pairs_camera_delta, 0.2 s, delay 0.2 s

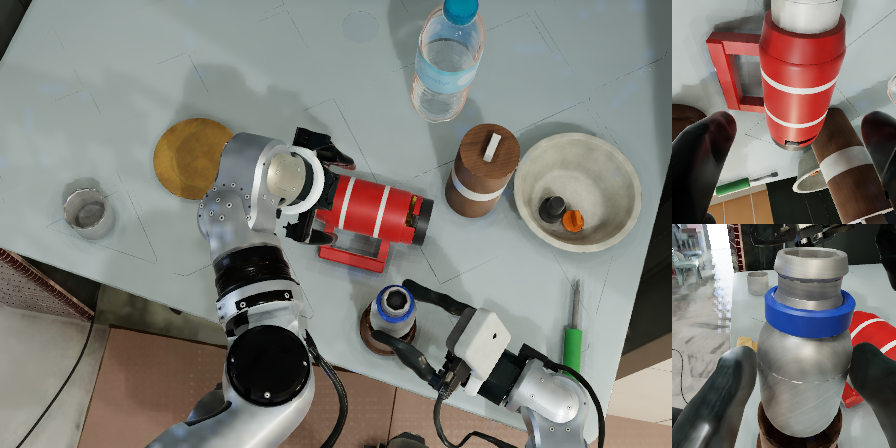R 60 88 850, -83 -50 24, 55 -79 26, 44. L 0 -25 897, 42 13 90, 25 -97 2, 67. Camera 937, 0 -30 -95

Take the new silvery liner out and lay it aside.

R: position x=+17 y=-24 z=-36 rotation rx=-7.8 ry=+10.0 rz=-2.7 grip=-12 | L: position x=+0 y=+0 z=+0 rotation rx=+0.0 ry=+0.0 rz=-0.1 grip=+1
